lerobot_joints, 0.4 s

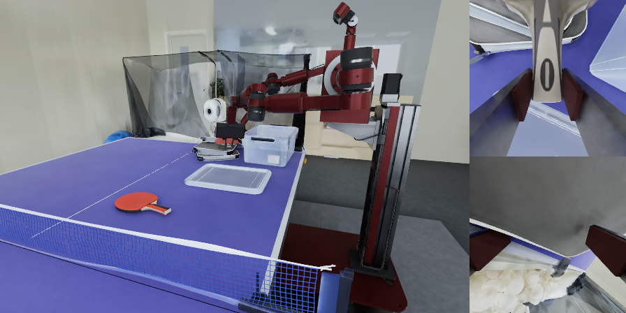R joints -16 89 -132 -38 111 -47 -26, 712 -483 48, 51 35 -79, 52 60 61, 92. L joints 6 116 19 -32 -101 55 8, 581 -117 108, 20 -30 -93, -90 -43 -5, 30. Camera 89 1238 482, 31 -91 -29, -95 -32 0
{"right_j1.pos": -15.7, "right_j2.pos": 89.2, "right_j3.pos": -132.4, "right_j4.pos": -37.8, "right_j5.pos": 111.0, "right_j6.pos": -47.2, "right_j7.pos": -26.3, "right_grip.pos": 100, "left_j1.pos": 5.8, "left_j2.pos": 116.2, "left_j3.pos": 19.3, "left_j4.pos": -31.6, "left_j5.pos": -101.4, "left_j6.pos": 55.5, "left_j7.pos": 7.8, "left_grip.pos": 32}

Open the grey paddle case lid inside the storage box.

{"right_j1.pos": -15.6, "right_j2.pos": 89.4, "right_j3.pos": -131.8, "right_j4.pos": -38.4, "right_j5.pos": 111.7, "right_j6.pos": -47.0, "right_j7.pos": -27.2, "right_grip.pos": 100, "left_j1.pos": 5.8, "left_j2.pos": 116.2, "left_j3.pos": 19.3, "left_j4.pos": -31.6, "left_j5.pos": -101.4, "left_j6.pos": 55.5, "left_j7.pos": 7.8, "left_grip.pos": 0}
